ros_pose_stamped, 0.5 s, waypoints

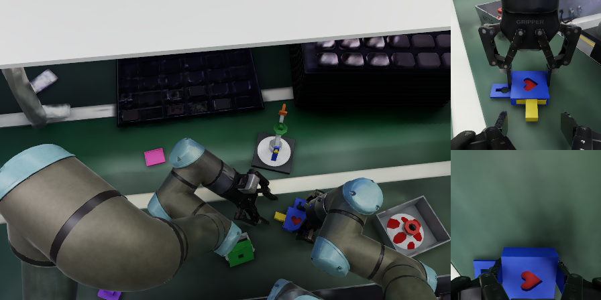R 313 -228 18, 10 22 -97, -91 42 0, 63. L 347 -146 44, -32 -67 -67, -91 42 0, 67. Camera 72 2 1024, 43 -5 -90, -11 -99 0
right_pose: {position: {x: 0.3127, y: -0.2283, z: 0.0185}, orientation: {x: -0.534, y: 0.837, z: 0.066, w: 0.105}}
right_gripper: {position: 0.0626}
left_pose: {position: {x: 0.3470, y: -0.1464, z: 0.0441}, orientation: {x: 0.490, y: -0.771, z: 0.219, w: 0.344}}
left_gripper: {position: 0.0667}

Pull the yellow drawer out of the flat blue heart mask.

right_pose: {position: {x: 0.3128, y: -0.2282, z: 0.0184}, orientation: {x: -0.534, y: 0.837, z: 0.066, w: 0.104}}
right_gripper: {position: 0.0525}
left_pose: {position: {x: 0.3378, y: -0.1699, z: 0.0278}, orientation: {x: 0.486, y: -0.773, z: 0.217, w: 0.345}}
left_gripper: {position: 0.0404}
